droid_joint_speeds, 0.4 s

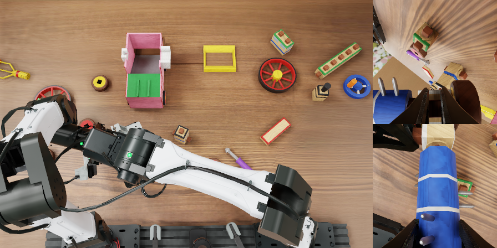R joints 70 114 104 -74 6 44, 165 121 163, 14 6 -99, 41 -91 0, 34. L joints 14 102 54 -71 48 -101, 220 181 95, -12 -80 -59, 72 33 -60, 13. Camera 20 23 905, 32 0 -95, -2 -100 -1

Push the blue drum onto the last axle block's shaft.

[-0.02, 0.01, -0.01, 0.02, 0.01, -0.02, 1.00, 0.00, 0.00, 0.00, 0.00, 0.00, 0.00, 1.00]
